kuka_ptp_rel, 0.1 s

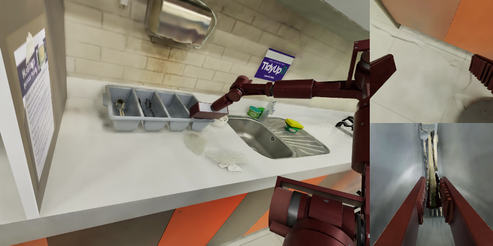R joints 83 43 -88 -89 100 33 50, 591 -749 57, 54 -29 -79, -46 -89 1, 15. L joints 74 89 -77 -82 10 45 -16, 484 390 -438, 53 -1 -85, -3 -100 0, 92. Base. Head -49 40. Camera 205 -34 491, 45 -73 -51, -70 -65 30

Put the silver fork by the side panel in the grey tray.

R: GRIP(0.0)
